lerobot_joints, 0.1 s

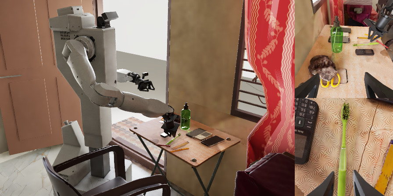R joints -61 -40 91 79 -33 -35 37, 617 -92 45, 9 37 -93, 98 -22 0, 26. L joints -47 20 12 -137 17 16 20, 347 233 229, 87 -42 -27, -43 -90 1, 62. Camera 1027 -1642 889, -33 88 -34, 94 35 0
{"right_j1.pos": -61.4, "right_j2.pos": -39.6, "right_j3.pos": 91.3, "right_j4.pos": 79.2, "right_j5.pos": -32.6, "right_j6.pos": -35.0, "right_j7.pos": 37.4, "right_grip.pos": 29, "left_j1.pos": -47.3, "left_j2.pos": 20.0, "left_j3.pos": 11.9, "left_j4.pos": -137.4, "left_j5.pos": 17.3, "left_j6.pos": 15.7, "left_j7.pos": 20.2, "left_grip.pos": 69}

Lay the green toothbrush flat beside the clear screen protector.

{"right_j1.pos": -60.2, "right_j2.pos": -39.2, "right_j3.pos": 91.2, "right_j4.pos": 78.4, "right_j5.pos": -32.7, "right_j6.pos": -34.6, "right_j7.pos": 36.3, "right_grip.pos": 30, "left_j1.pos": -47.3, "left_j2.pos": 20.0, "left_j3.pos": 11.9, "left_j4.pos": -137.4, "left_j5.pos": 17.3, "left_j6.pos": 15.7, "left_j7.pos": 20.2, "left_grip.pos": 69}
